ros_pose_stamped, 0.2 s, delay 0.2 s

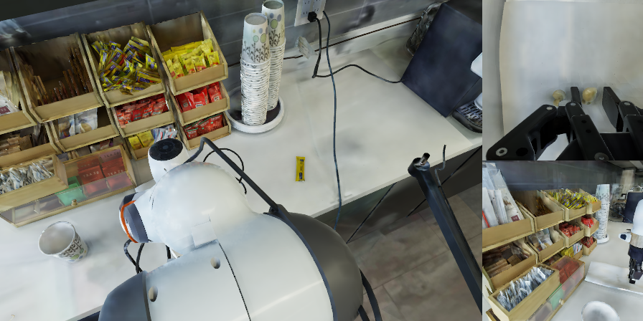R 401 4 15, -1 3 -100, -27 96 3, 30. Camera 0 -6 860, 52 -21 -83, -39 -92 -1
pose: {position: {x: 0.4008, y: 0.0038, z: 0.0152}, orientation: {x: 0.138, y: -0.990, z: -0.015, w: 0.004}}
gripper: {position: 0.0301}

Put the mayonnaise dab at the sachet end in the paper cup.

pose: {position: {x: 0.4026, y: -0.0052, z: 0.0152}, orientation: {x: 0.138, y: -0.990, z: -0.009, w: 0.006}}
gripper: {position: 0.0110}
